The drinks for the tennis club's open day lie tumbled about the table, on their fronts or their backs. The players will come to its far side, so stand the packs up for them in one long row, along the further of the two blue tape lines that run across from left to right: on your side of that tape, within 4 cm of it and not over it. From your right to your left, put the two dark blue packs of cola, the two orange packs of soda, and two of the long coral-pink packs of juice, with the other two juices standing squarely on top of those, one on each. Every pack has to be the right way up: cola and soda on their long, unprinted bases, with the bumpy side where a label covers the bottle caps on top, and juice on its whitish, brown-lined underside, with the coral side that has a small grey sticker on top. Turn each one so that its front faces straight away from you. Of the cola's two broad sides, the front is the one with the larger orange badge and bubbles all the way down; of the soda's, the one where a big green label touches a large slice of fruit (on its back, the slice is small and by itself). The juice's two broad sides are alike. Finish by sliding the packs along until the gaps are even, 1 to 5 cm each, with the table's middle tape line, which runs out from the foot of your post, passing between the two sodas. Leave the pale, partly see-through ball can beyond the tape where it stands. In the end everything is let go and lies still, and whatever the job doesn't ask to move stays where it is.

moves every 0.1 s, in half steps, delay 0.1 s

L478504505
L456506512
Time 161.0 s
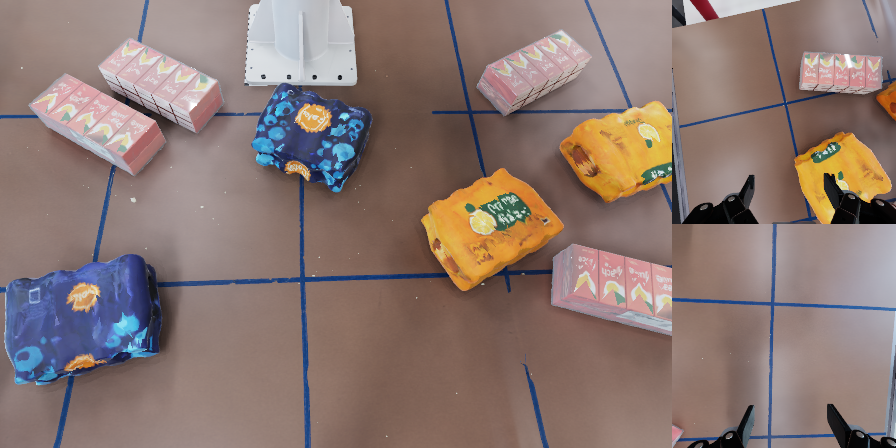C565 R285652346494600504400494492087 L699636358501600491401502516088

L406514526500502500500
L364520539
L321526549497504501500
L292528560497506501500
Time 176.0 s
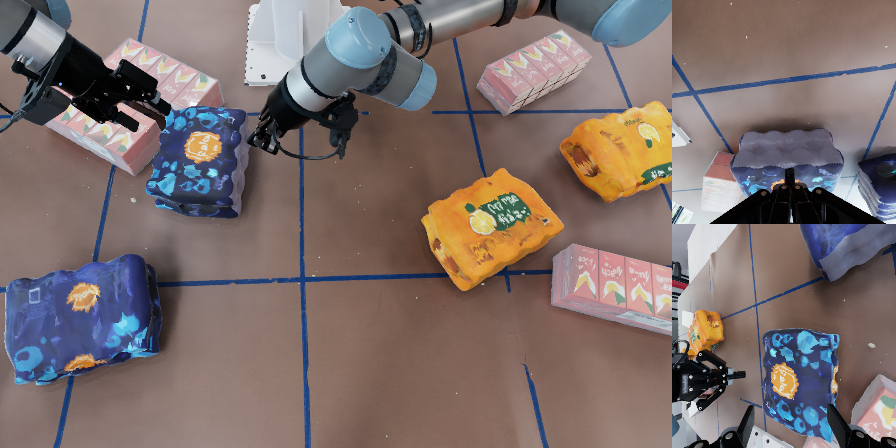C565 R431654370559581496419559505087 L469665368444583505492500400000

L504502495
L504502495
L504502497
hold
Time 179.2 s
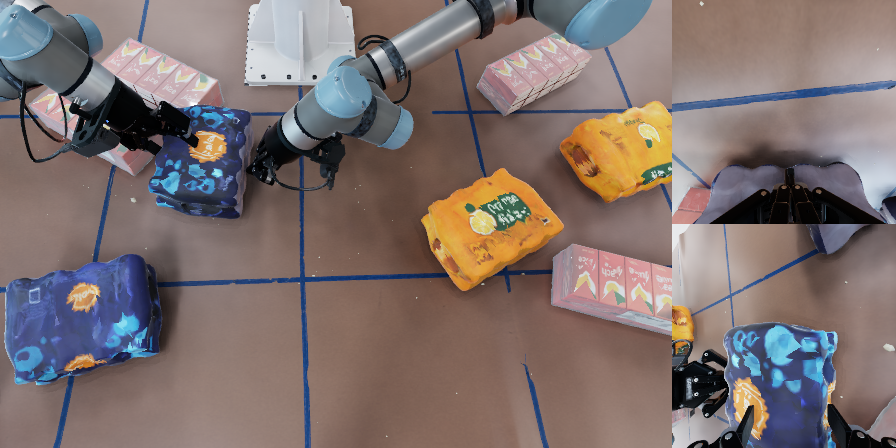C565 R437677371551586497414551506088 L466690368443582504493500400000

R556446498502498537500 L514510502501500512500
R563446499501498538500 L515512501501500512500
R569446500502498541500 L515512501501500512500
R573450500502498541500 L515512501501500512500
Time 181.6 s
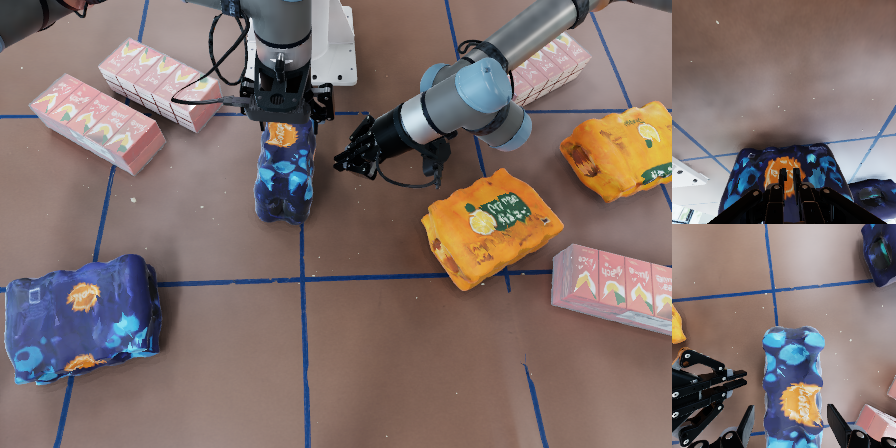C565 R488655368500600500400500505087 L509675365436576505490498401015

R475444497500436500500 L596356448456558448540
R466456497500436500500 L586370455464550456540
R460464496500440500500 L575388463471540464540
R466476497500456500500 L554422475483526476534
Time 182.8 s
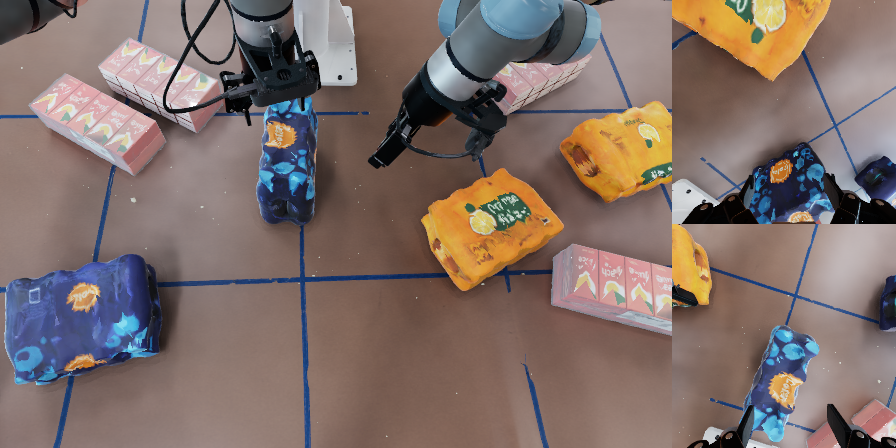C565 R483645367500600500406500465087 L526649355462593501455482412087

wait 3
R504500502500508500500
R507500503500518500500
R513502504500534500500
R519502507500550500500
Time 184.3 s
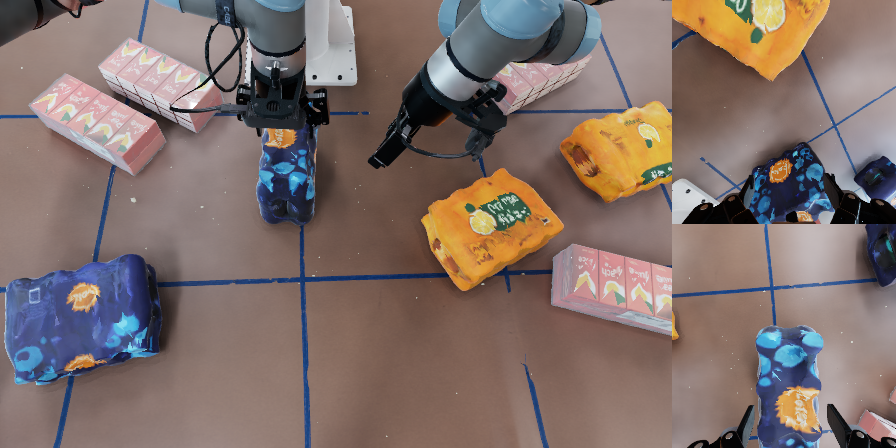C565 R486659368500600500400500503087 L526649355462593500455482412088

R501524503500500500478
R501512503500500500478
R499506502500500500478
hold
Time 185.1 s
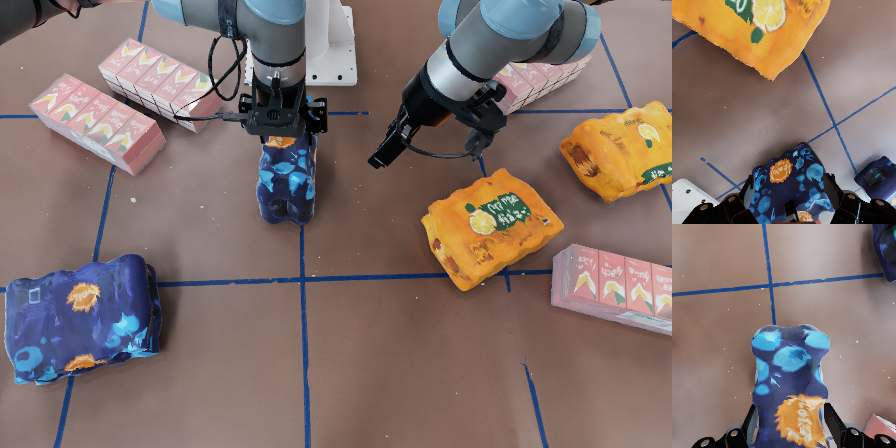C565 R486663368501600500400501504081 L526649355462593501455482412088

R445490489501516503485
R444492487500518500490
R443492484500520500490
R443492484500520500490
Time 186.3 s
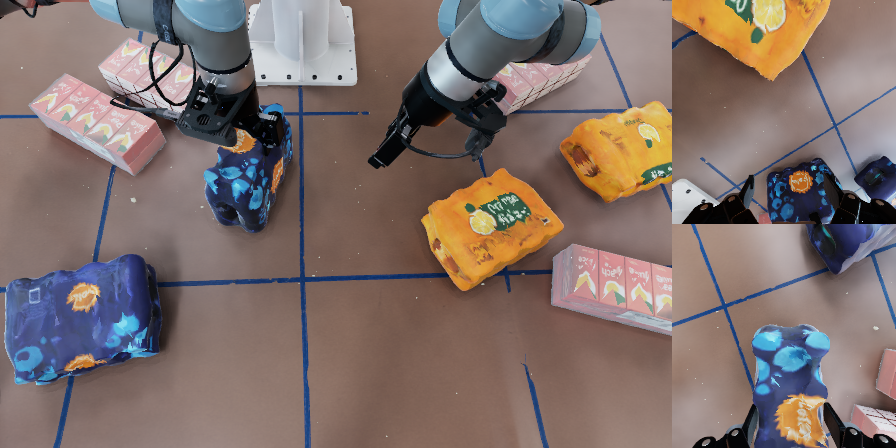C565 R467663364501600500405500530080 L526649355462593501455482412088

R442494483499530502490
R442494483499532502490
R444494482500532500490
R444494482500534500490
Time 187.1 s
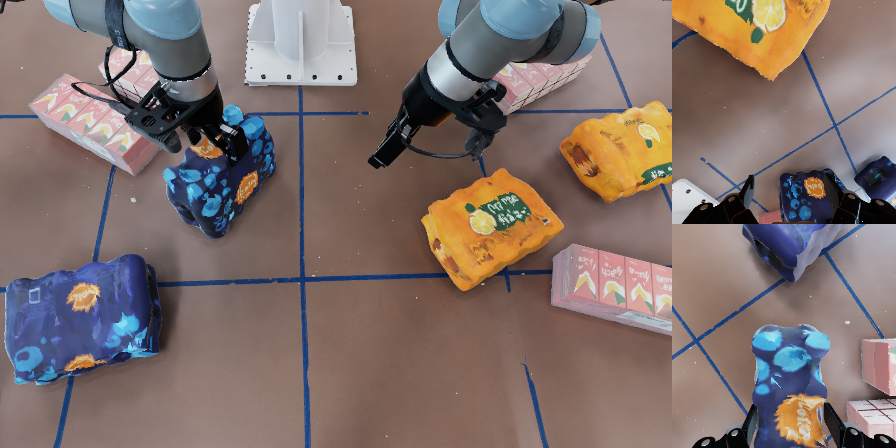C565 R455663360501600500415500553081 L526649355462593501455482412088

R443494484500534500490
R443494484502536501490
R443494484501536503490
R443494484501536503490
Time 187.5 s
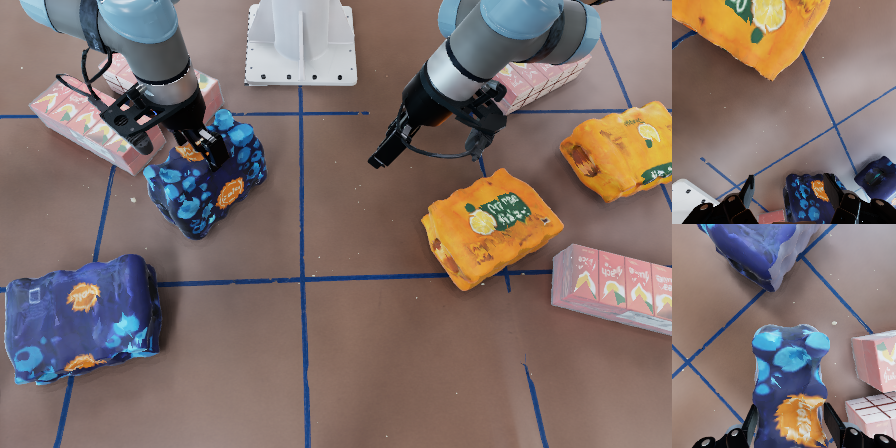C565 R448663358501600500425501566081 L526649355462593501455482412088

R443494484499536502490
R444494482500534500490
R444494482500534500490
R444494482500534500490
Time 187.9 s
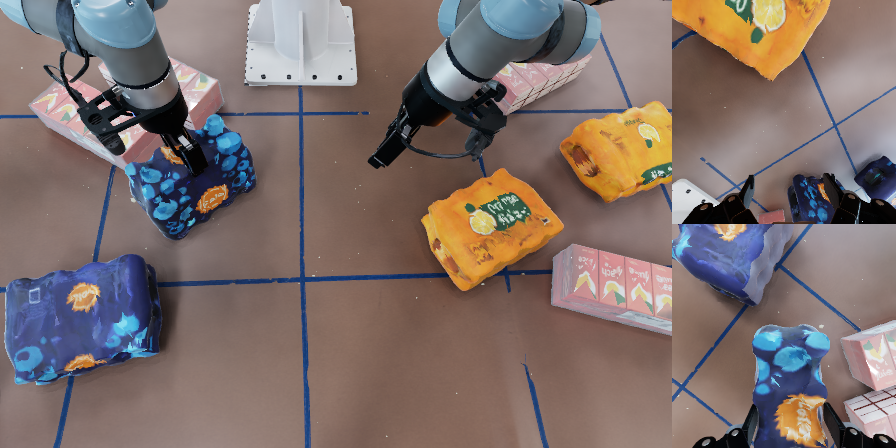C565 R442663357500600500434500575080 L526649355462593501455482412088

R446494483500534500490
R446494483500534500490
R445494485500534500490
R445494485500534500490
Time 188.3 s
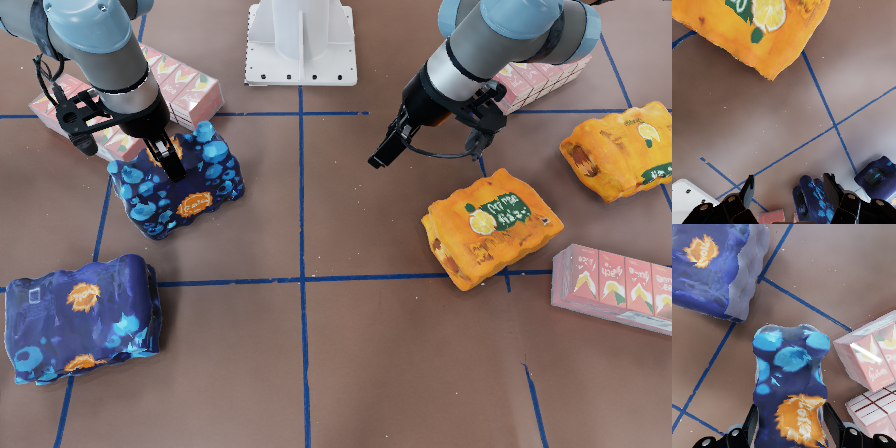C565 R435663355500600500446500584080 L526649355462593501455482412088

R443494484500532500490
R443494484500532500490
R443494484499532502490
R443494484499532502490
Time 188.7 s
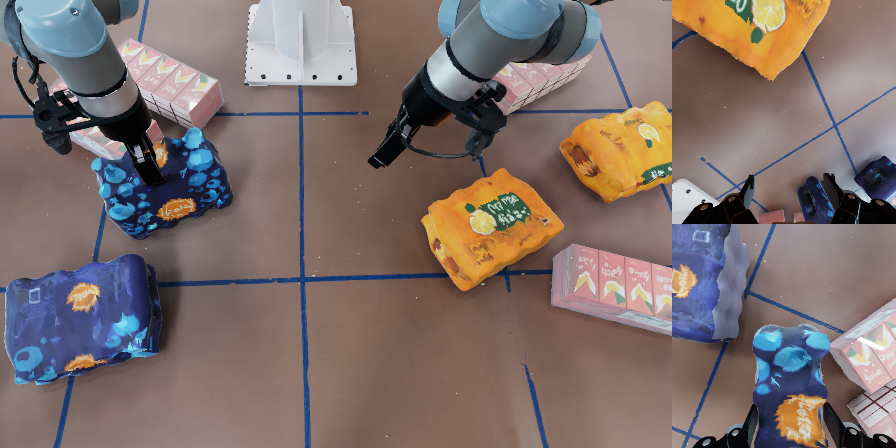C565 R429663353501600500458500591080 L526649355462593501455482412088

R458494486499524502490
R471494491500516500490
R483494494500510500490
R491494496
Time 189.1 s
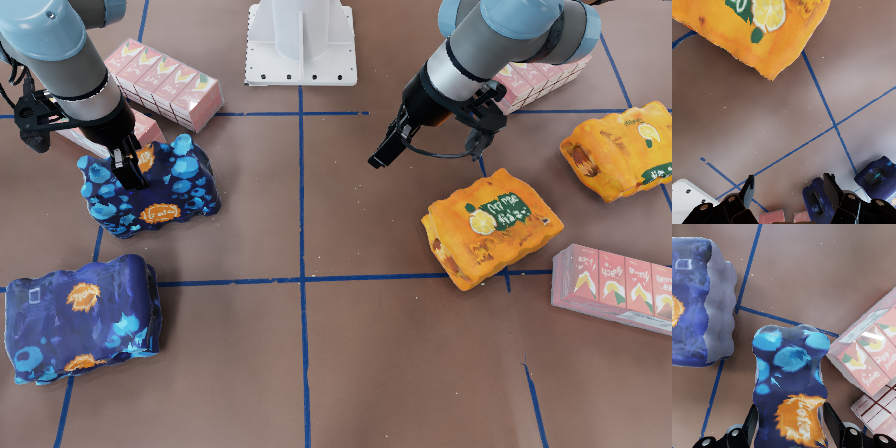C565 R424663351500600500468500595080 L526649355462593501455482412088

R495494497
R496494498
R498494499
R498494499
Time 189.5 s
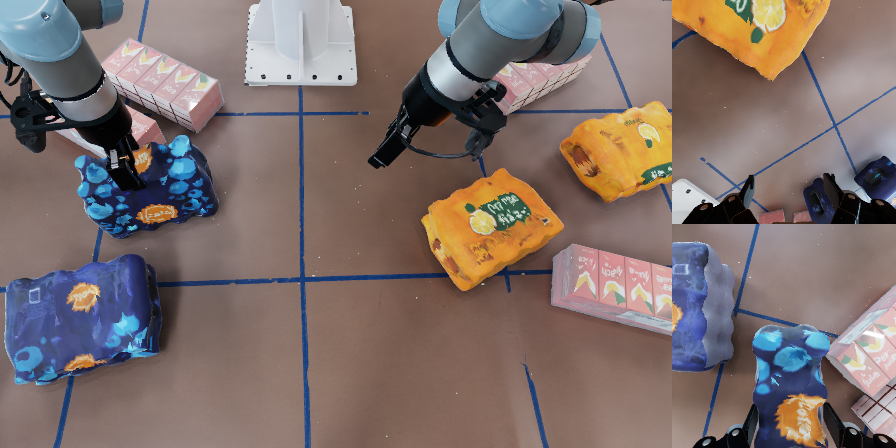C565 R423663351500600500470500595080 L526649355462593501455482412088

R501494498
R503494499
R504496500
R505496498
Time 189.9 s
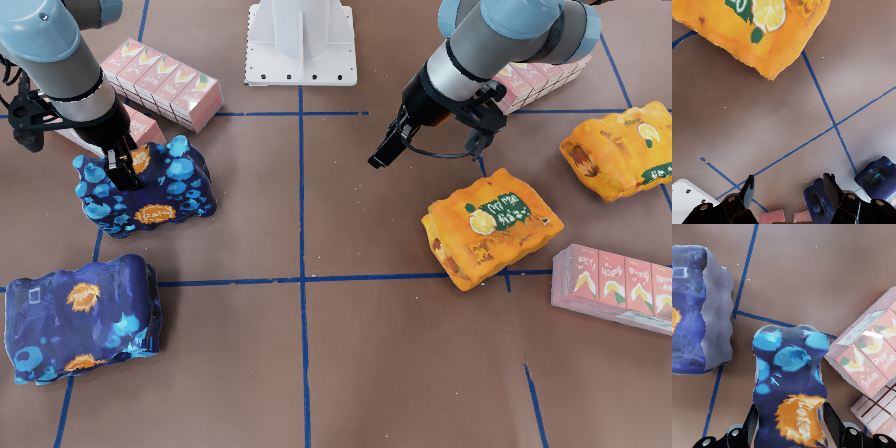C565 R422663351500600500470499596080 L526649355462593501455482412088

R505498498
R504498500
R504500500
hold
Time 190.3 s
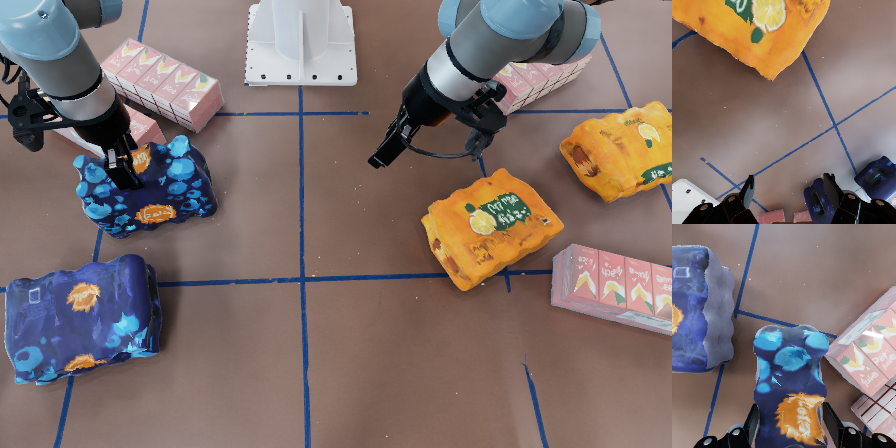C565 R422662351500600500470500595079 L526649355462593501455482412088

hold
hold
R486502498500506500490
R472502493500512500490
R460502490500520500490
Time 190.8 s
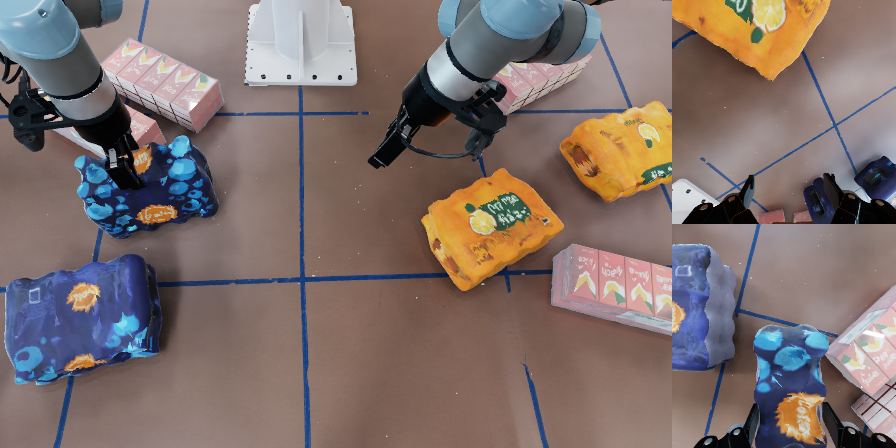C565 R423662351501600500470500595078 L526649355462593501455482412088

R449502486501524503490
R443502486501526503490
R440502487501526503490
R438502486502526501490
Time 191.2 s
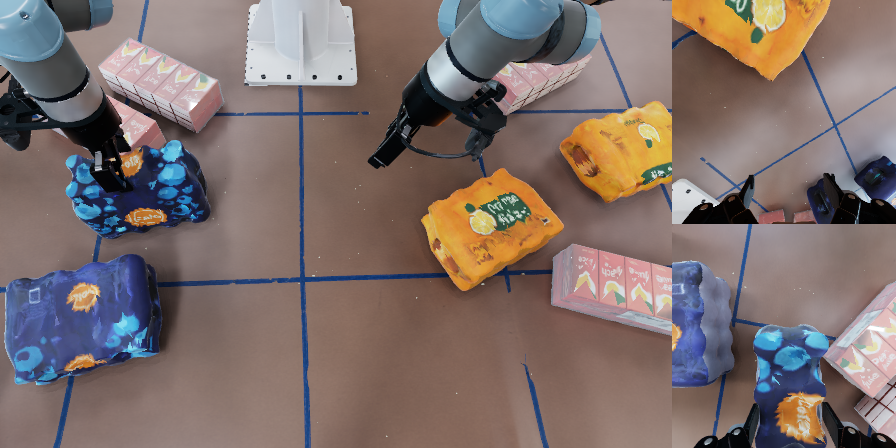C565 R418662349501600500478500598078 L526649355462593501455482412088

R438504486502524501490
R438504486502524501490
R438504486501522503490
R438504486501520503490
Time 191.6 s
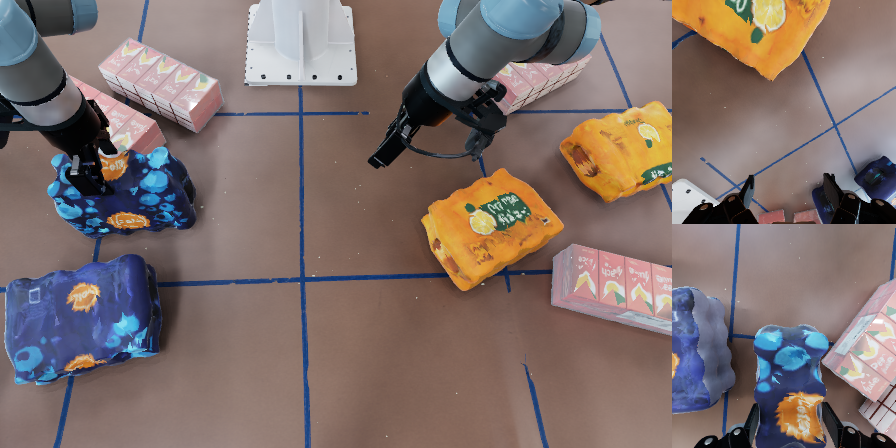C565 R412662348501600500488500599078 L526649355462593501455482412088

R436504485501516503490
R436506485501512503490
R436506485501510503490
R436506485502508501490
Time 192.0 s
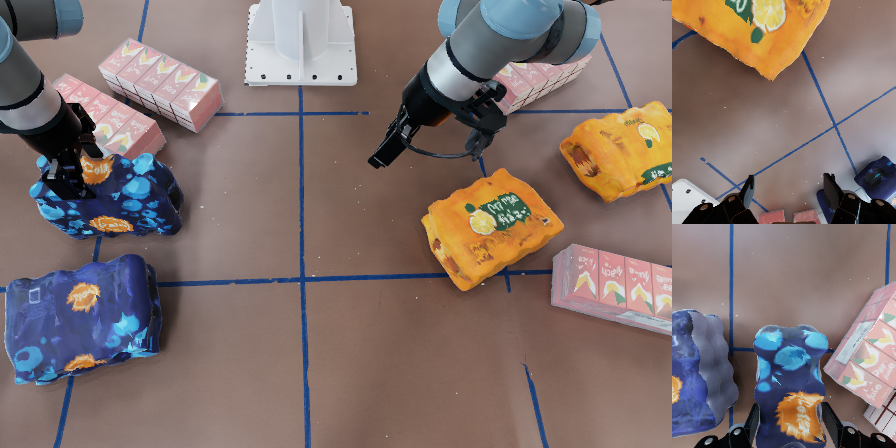C565 R406662346501600500494500600078 L526649355462593501455482412088

R435506487
R435506487
R435506487
R435506487
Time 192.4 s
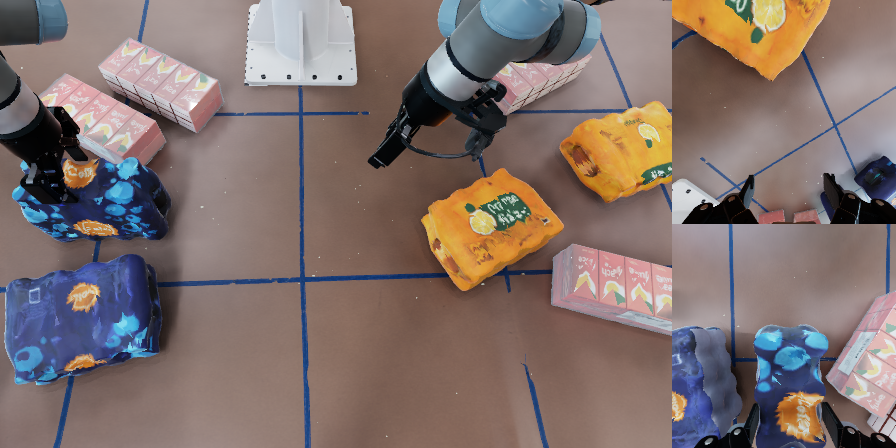C565 R400661344501600500496500600078 L526649355462593501455482412088

R434506486
R434506486
R433506488
R433506488
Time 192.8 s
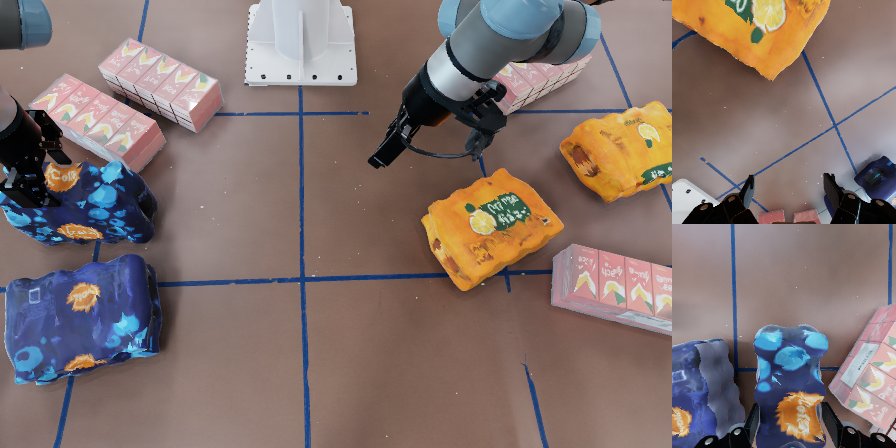C565 R393661342501600500496500600078 L526649355462593501455482412088

R435506488
R435506488
R435506488
R435506488
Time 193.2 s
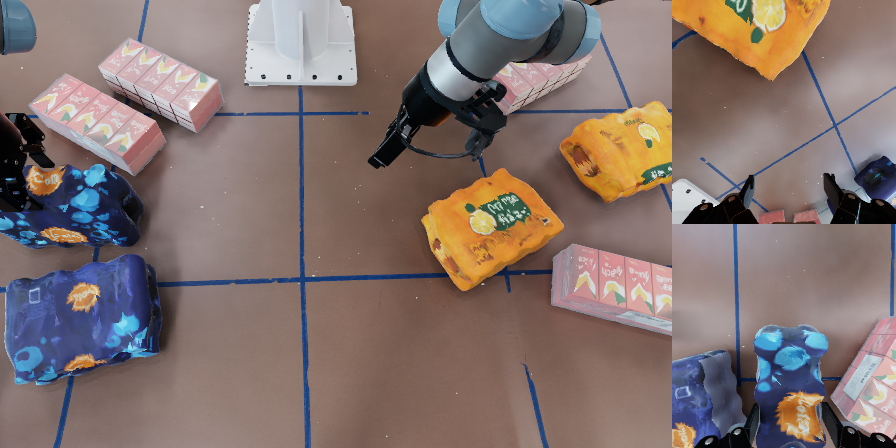C565 R387661340501600500496500600078 L526649355462593501455482412088

R435506487
R435506487
R433508488
R433508488
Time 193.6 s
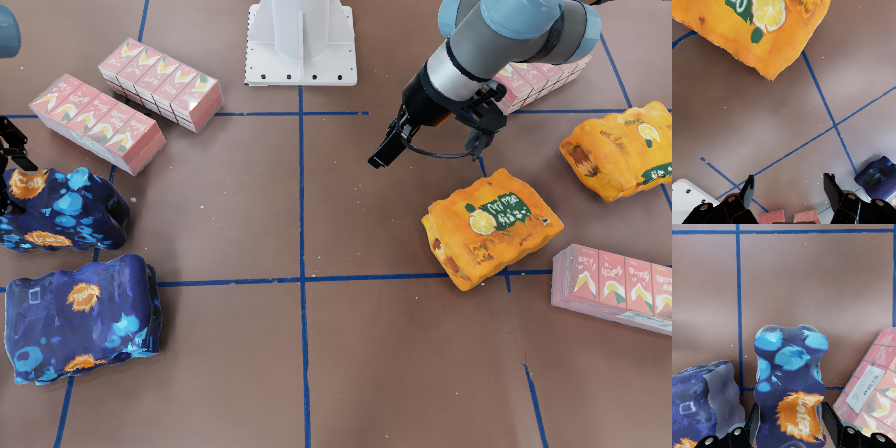C565 R380661338501600500496500600078 L526649355462593501455482412088

R433508488
R433508488
R432508489
R432508489
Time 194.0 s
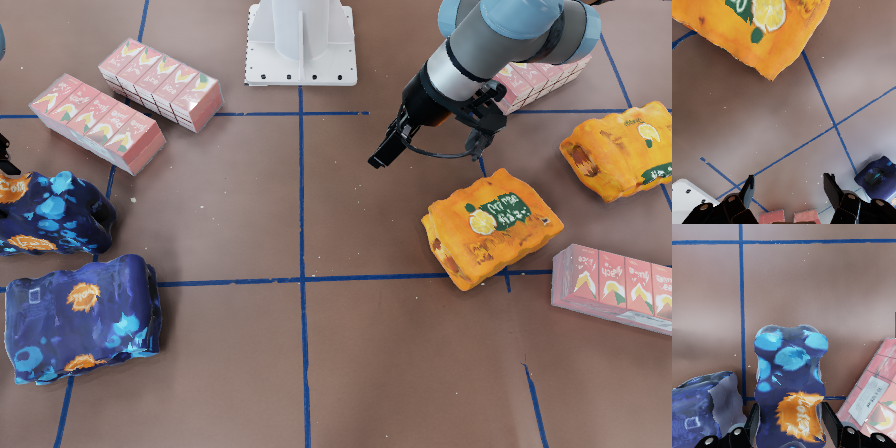C565 R374661336501600500496500600078 L526649355462593501455482412088

R432508489
R432508489
R432508489
R432508489
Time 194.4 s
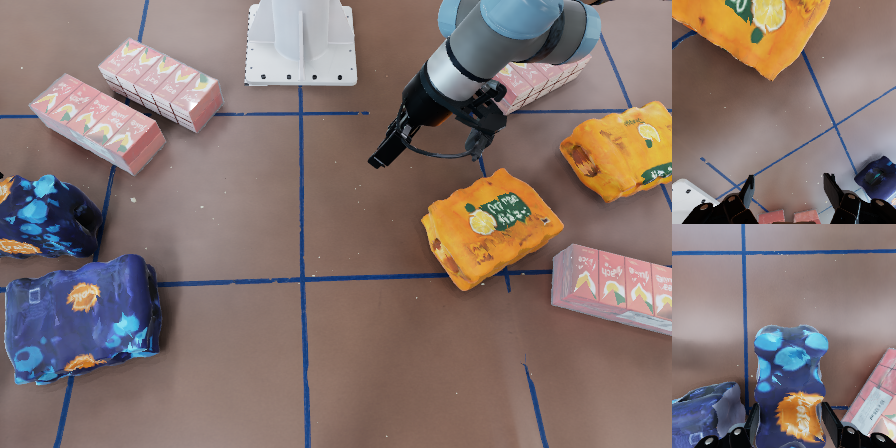C565 R368661335501600500496500600078 L526649355462593501455482412088

R432508489
R434508490 L519504489
R434508490 L537508478501504498500
R433508492 L581518452501514494500
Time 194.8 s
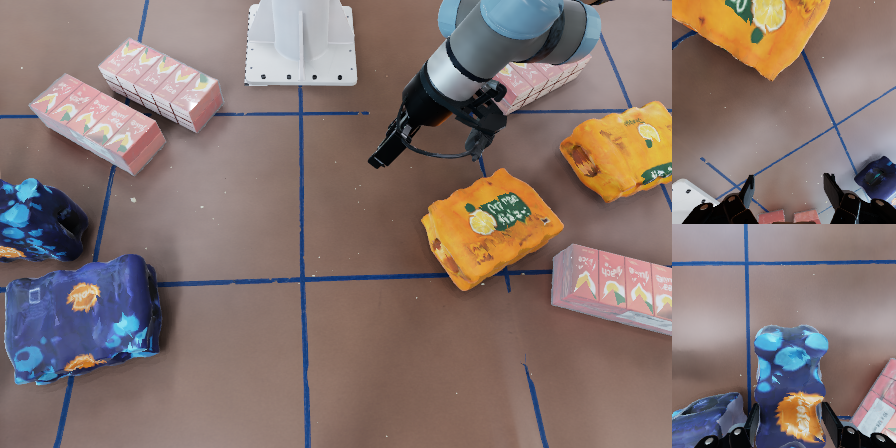C565 R361661332501600500496501600078 L526649355462593501455482412088

R431508491 L618524430500522491500
R431508491 L655532408501532485500
R431508491 L682538394500540482500
R431508491 L698540384501548479500
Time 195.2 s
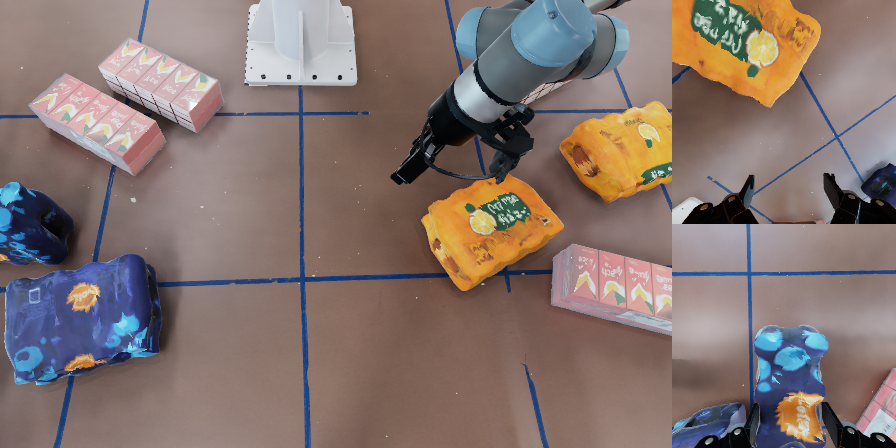C565 R355661331501600499496501600078 L538652348466594504447484416088

R431508491 L707542380502554477500
R433508492 L712540378503556475500
R433508492 L711540375502556477500
R435508491 L705538379501550479500
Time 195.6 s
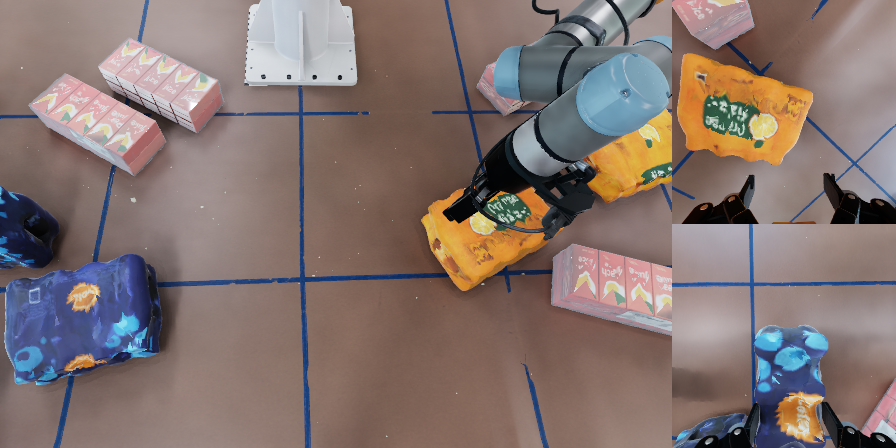C565 R349661329501600499496501600078 L560657335476597509432490427088

R437508492 L699536382501546480500
R441508494 L667530403501536485500
R443508495 L637524419502526487500
R454508498 L592516447502516492500
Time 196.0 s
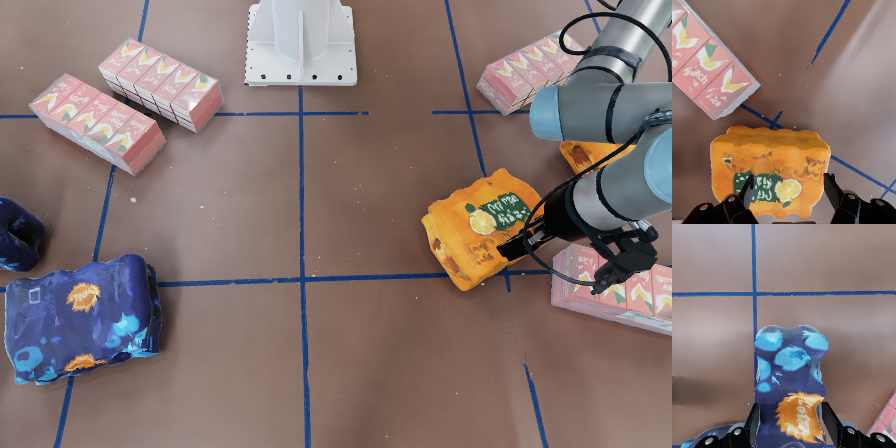C565 R342661327501600499496501600078 L586662320488598514417497444088

R464508501 L556508467500510496500
R474508503 L531504482
R480508506 L516500490
R483508507 L507500495
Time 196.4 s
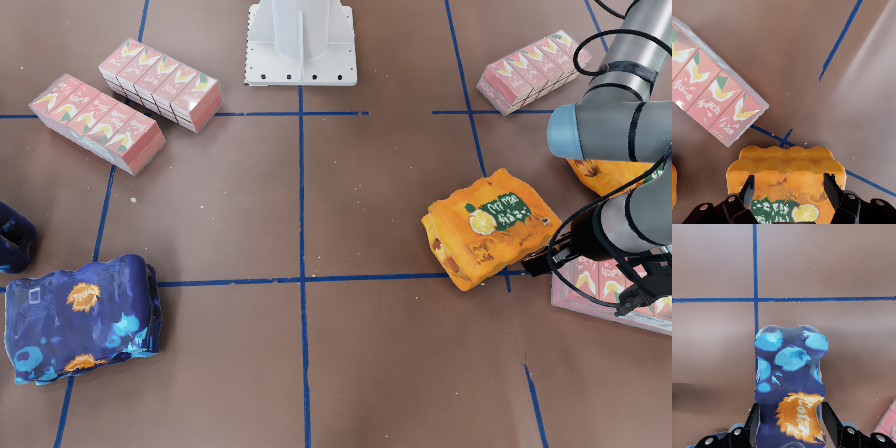C565 R339661326501600499496501600078 L594664315491598515414500449088

R486508506 L504498495
R486506506
R486506506
R486506506
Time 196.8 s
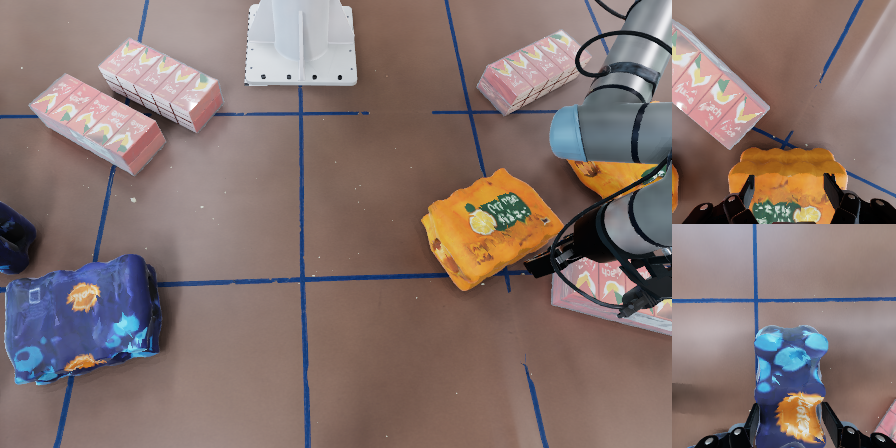C565 R339661326501600500496501600078 L596664314491599515414500450088

R488506507
R488506507
R488506507
R488506507
R488506507
R488506507
R488506507
R488506507501502503514
R488506506501502503510
R488504506501502503510
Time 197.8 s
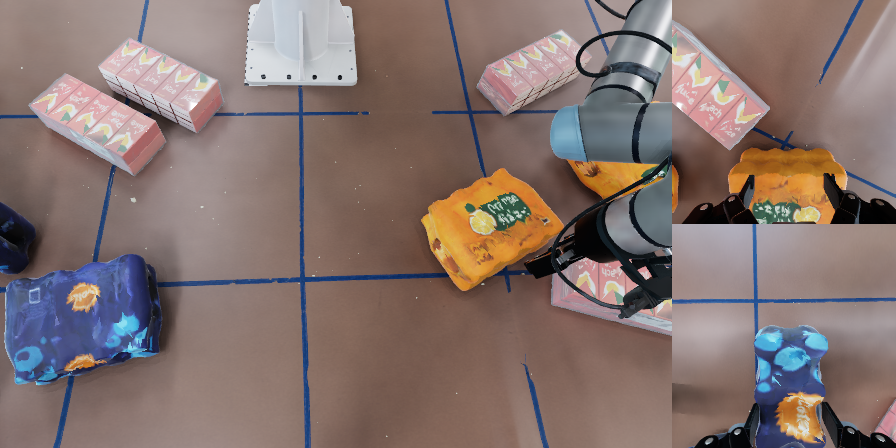C565 R339661326501600500496501600078 L596664314491599515414500449088

R490504506501502503510
R492478507502502501505
R495450506
R496432505
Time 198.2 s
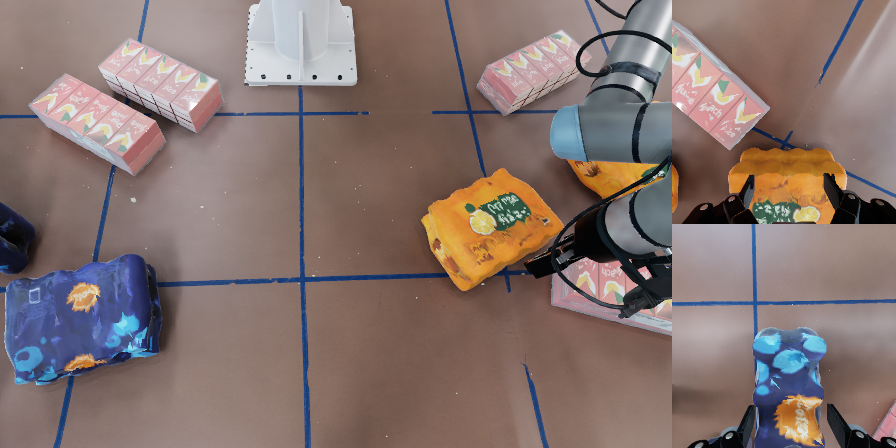C565 R338661326500600500496500600087 L595663314491599515414500449088

R496422503
R499440502
R500458500
R501476498
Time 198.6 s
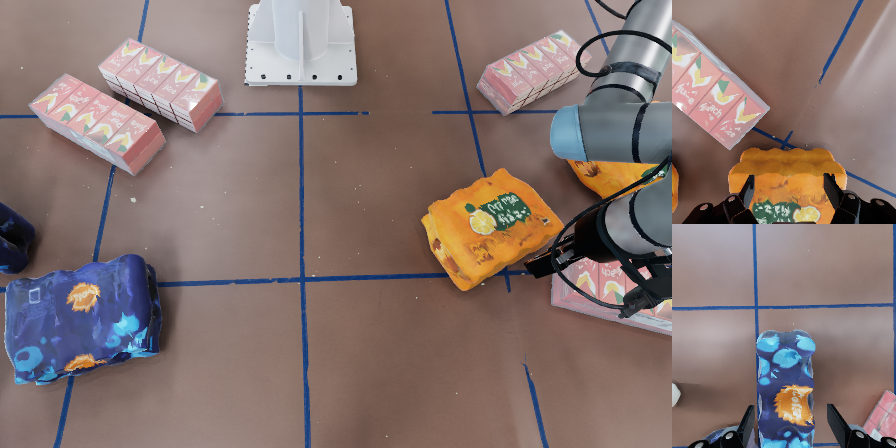C565 R337653327500600500497500600087 L595663314491599515414500449088

R501488498
R501494498
R501496498
hold
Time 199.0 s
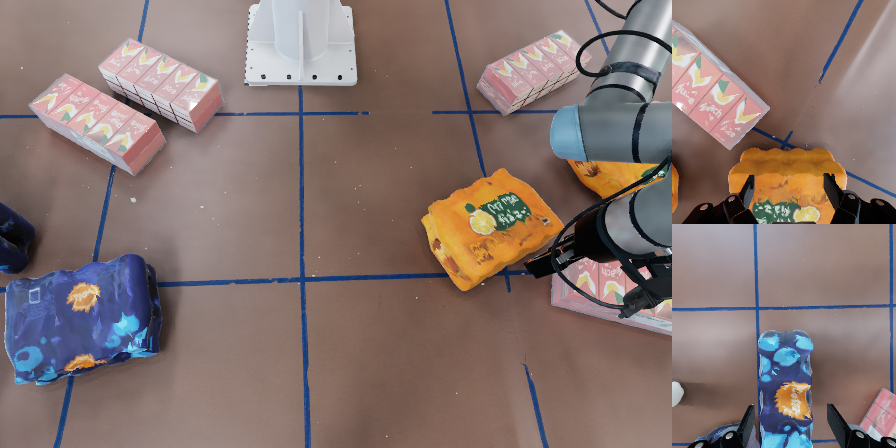C565 R337651327500600500497500600087 L595663314491599515414500449088

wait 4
L502524496
L504546491
L507594490
L506632487
